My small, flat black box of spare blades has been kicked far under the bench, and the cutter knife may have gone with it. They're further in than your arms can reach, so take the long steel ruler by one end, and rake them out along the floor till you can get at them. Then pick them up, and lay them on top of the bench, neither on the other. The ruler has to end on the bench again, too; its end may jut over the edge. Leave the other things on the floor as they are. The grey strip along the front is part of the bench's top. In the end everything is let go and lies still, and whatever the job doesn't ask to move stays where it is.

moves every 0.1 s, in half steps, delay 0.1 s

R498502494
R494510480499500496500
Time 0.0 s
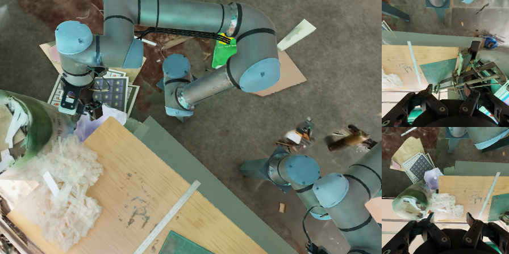C580 R412695297470589464576500435088 L562692169470588463577500436088

R485524457499500488500
R479544425502498482500
R478566387505498475500
R481590346506498469500
R495618306511498466500
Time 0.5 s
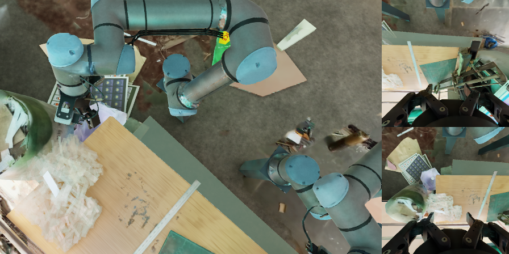C580 R409701287478591465576494436088 L562692169470588463577500436088

R518648269515498466500
R523624311514498474500
R554648290519498475500
R590672271522498476500
R581642316519500482500
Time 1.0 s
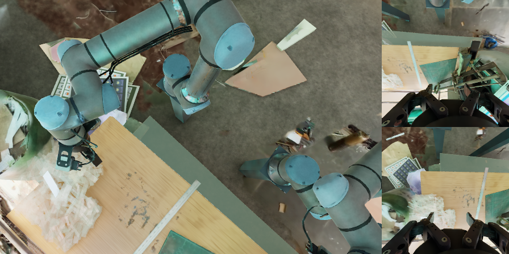C580 R413721256494596472575486436088 L562692169470588463577500436088

R621672296522500483500
R597630353517500489500
R637664334521500491500
R611626378516500494500
R654660360521498496500
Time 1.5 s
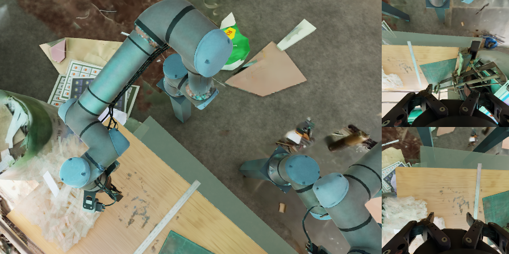C580 R429744230501598482575487435088 L562692169470588463577500436088

R621624397515498497500
R662656386519498499500
R694678387520498501500
R662648411516500502500
R680658420517500503500
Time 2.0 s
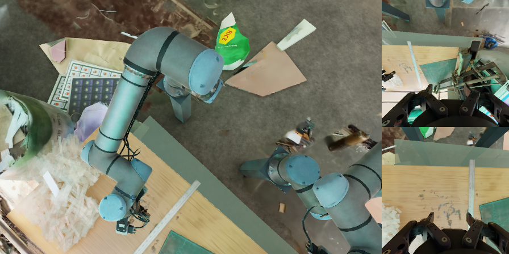C580 R452767213503600492575493434088 L562692169470588463577500436088

R677654437515500504500
R669644450515500504500
R637616464511500505500
R594580478507500503500
R557546488
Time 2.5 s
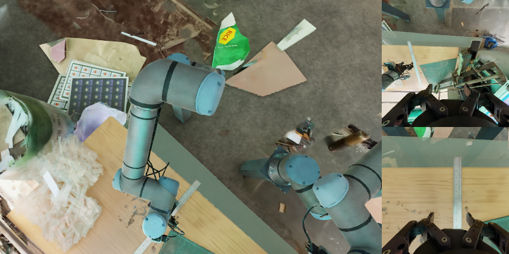C580 R477788205500600499575499434088 L562692169470588463577500436088

R529524493
R514512496
R505506497
R503502498
hold
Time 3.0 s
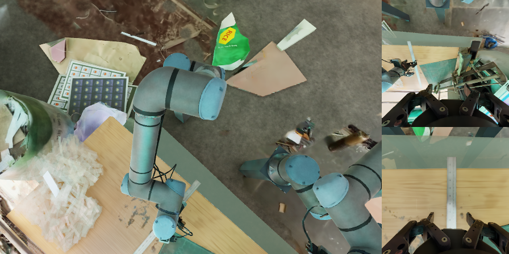C580 R480790204500600500575500434088 L562692169470588463577500436088

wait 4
L497504502
L486516507502504496500
L470534516503508491500
L450556529503514483500
L431582544505520475500
L416604561505526468500
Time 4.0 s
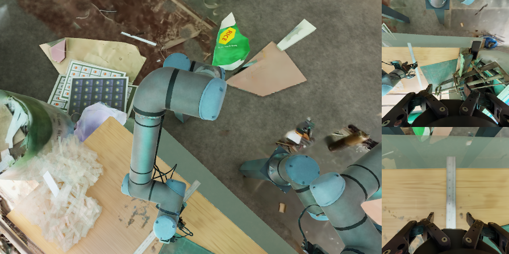C580 R480790204500600500575500434088 L557698173473590466574496433088

L404622579503532462500
L398638595500538457500
L395650613497544452500
L398656628490550449500
L405660643483554446500
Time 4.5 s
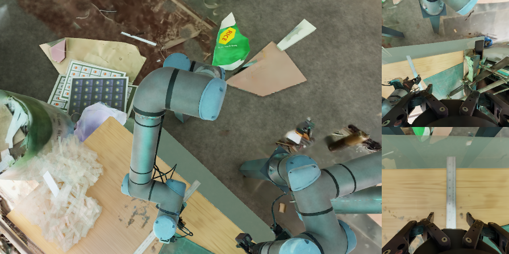C580 R480790204500600500575500434088 L543716185486594470559484421088

L417660652475558445500
L430656658468562445500
L444648660460566447500
L455638660455570451500
L466626655449574457500
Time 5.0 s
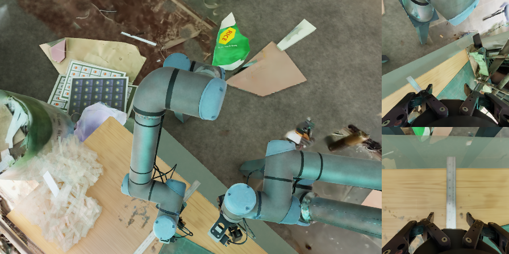C580 R480790204500600500575500434088 L531740208501591458524459412088

L475612646446576462500
L483598639444578470500
L486586630441578477500
L490572622443576483500
L491560612445574489500
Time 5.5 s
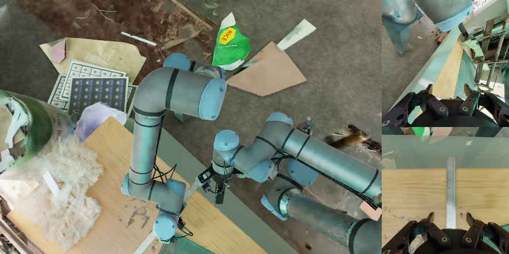C580 R480790204500600500575500434088 L528756230495575434481435427088

L492548604450570493500
L492538592455564497500
L494530581460558501500
L493522569465550502500
L496516555473540503500
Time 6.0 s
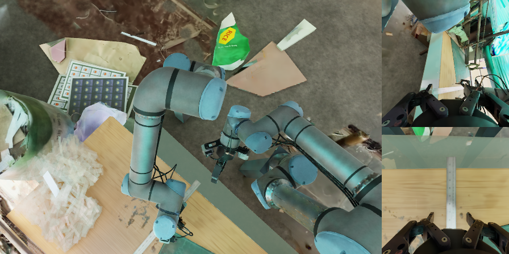C580 R480790204500600500575500434088 L527762244472558423459421455088

L496510541481530503500
L498506526488520501500
L498504516494512502500
L500502507496506501500
hold
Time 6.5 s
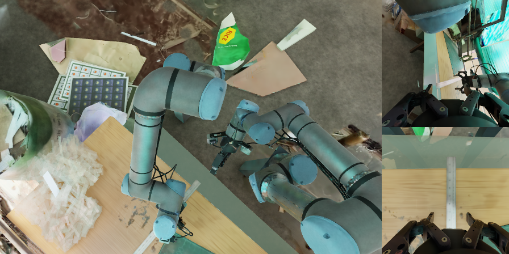C580 R480790204500600500575500434088 L526763249462552423455417467088

hold
hold
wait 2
L499504503
L495518511496500505500
L492538520492500513500
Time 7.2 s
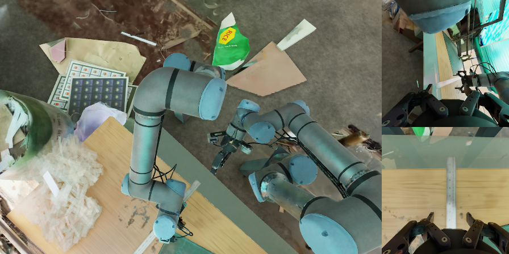C580 R480790204500600500575500434088 L526764250461550423455416468088

L488560532487502521500
L487582538481504529500
L488600539478508536500
L489612534477512542500
L492616527477516544500
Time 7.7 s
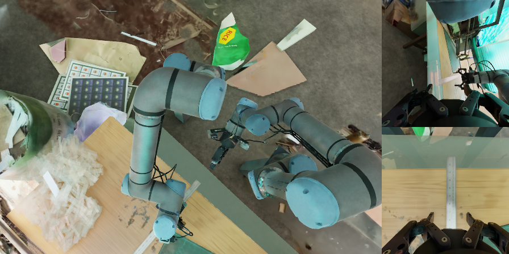C580 R480790204500600500575500434088 L524775254454538420466409476088

L494614516478520546500
L496604505480522545500
L498590497483522543500
L499572491487520535500
L498552489492516527500
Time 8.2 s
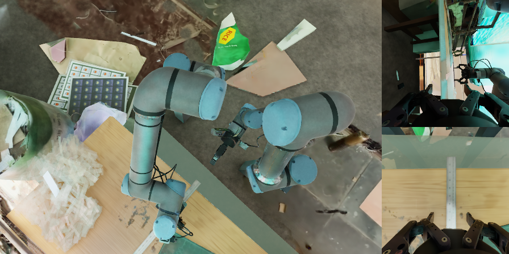C580 R480790204500600500575500434088 L524790256439517422486402489088

L499532491495510518500
L498518494497506509500
L501510497
L500506500
hold
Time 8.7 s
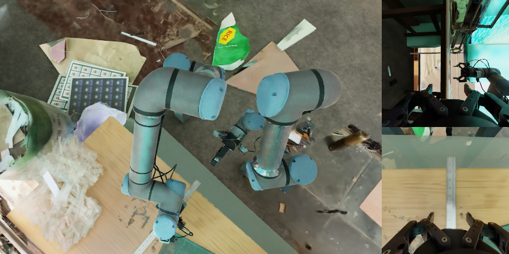C580 R480790204500600500575500434088 L523794255435510425493401492088

hold
hold
hold
hold
R500504500500500500460
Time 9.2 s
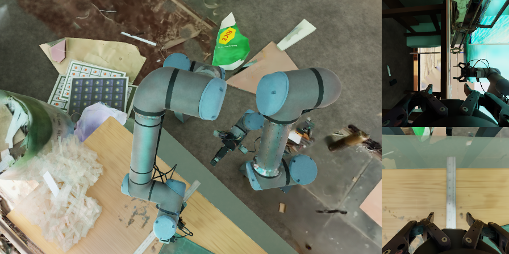C580 R480790204500600500575500434088 L523795255435510425493401492088

R502506499501498502460
R502508499501498502460
R502510499
R502510496500500500469
R502508496500500500486
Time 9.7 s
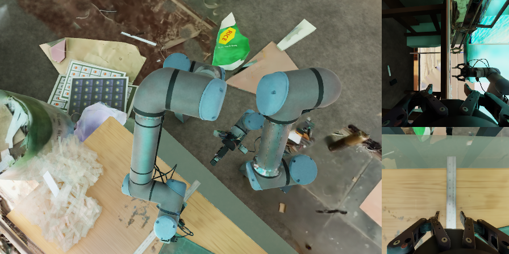C580 R480791204500600500575500434047 L523795255435510425493401492088

R502508496
R502508496
R502508496
R502508496
R502508496
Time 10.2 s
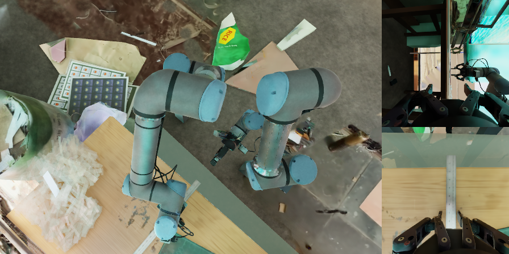C580 R480793204500600500575500434044 L523795255435510425493401492088

R503506498
R503506498
R503506498
R503506498
R502506499
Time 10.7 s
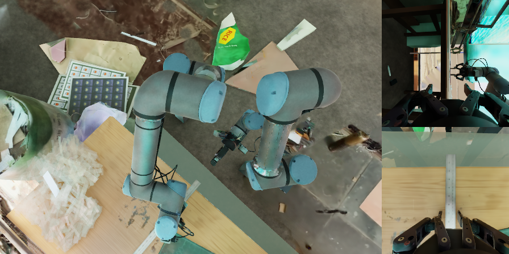C580 R480793203500600500575500434044 L523795255435510425493401492088

R502506499
R502504499
hold
hold
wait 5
R499500498500498500475
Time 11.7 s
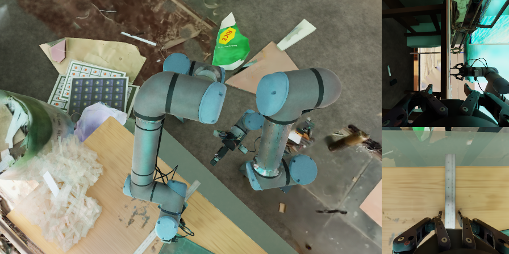C580 R481794203500600500575500434044 L523795255435510425493401492088

R499498498500498500475
R499498498500498500475
hold
R500500500500500500488
R500500500500500500490
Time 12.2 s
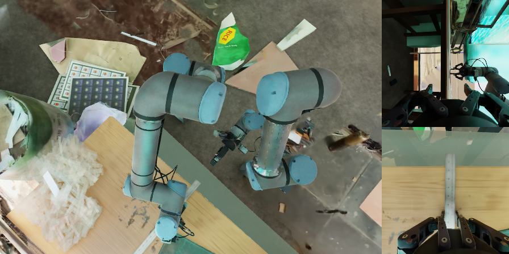C580 R481794203500600500576500435030 L523795255435510425493401492088

R500500500500500500490
R500500500500500500490
R506500508
R511498517
R519498525
R527498533
R530498538
R531498539
R531498539
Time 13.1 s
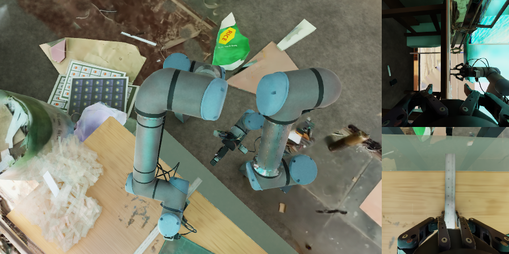C580 R484794207500600500576500435030 L523795255435510425493401492088

R531498539
R531498539
R531498539
R533498538
R533498538
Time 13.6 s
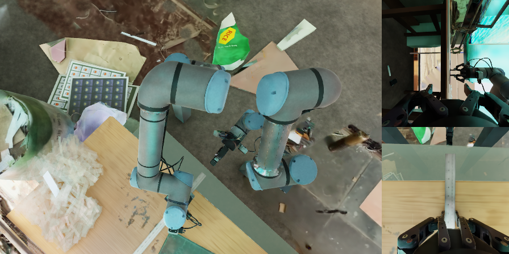C580 R488794213500600500576500435030 L523795255435510425493401492088

R532498537
R526498531
R523498528
R521498527
R521498527
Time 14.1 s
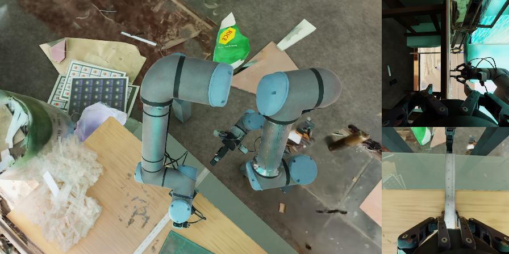C580 R493794218500600500576500435030 L523795255435510425493401492088

R519498525
R518498524
R519498521
R518498519
R517498518
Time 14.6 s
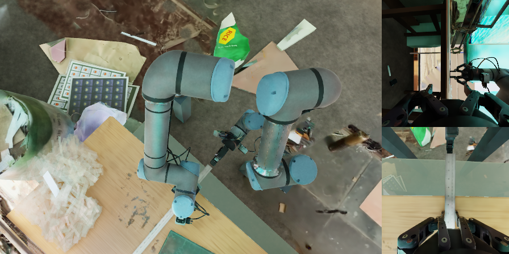C580 R495794221500600500576500435030 L523795255435510425493401492088

R514498517
R513498516500502500490
R511498512
R511498512
R509498511
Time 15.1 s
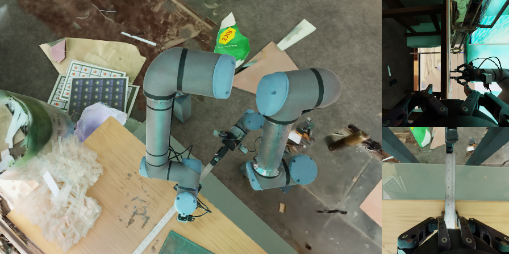C580 R497794223500600501576500435030 L523795255435510425493401492088

R507498510
R507498510
R506498508
R507498507
R507498507
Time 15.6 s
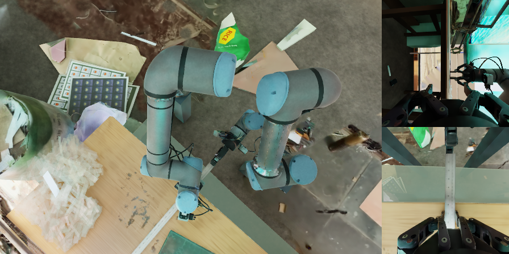C580 R498794225500600501576501435030 L523795255435510425493401492088

R507500507
R507500507
R506500508
R506498508
R506498508
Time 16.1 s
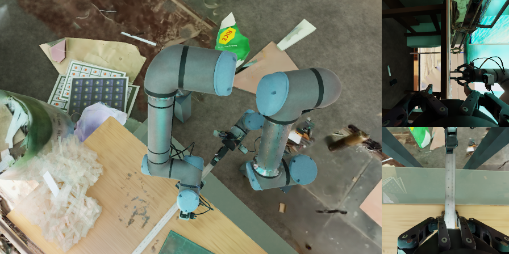C580 R499794226500600501576500435030 L523795255435510425493401492088

R506498508
R506498506
R505498504
R504498502
hold
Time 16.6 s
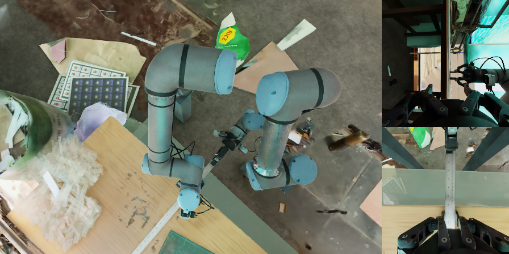C580 R499794227500600501576501435030 L523795255435510425493401492088

hold
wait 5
R498500501500500500540 L499498498496500505500
R498500501500500500540 L499498498489500509500
R500496500500500500540 L499496498487500513500
R500494500500500500540 L500496500486502514500
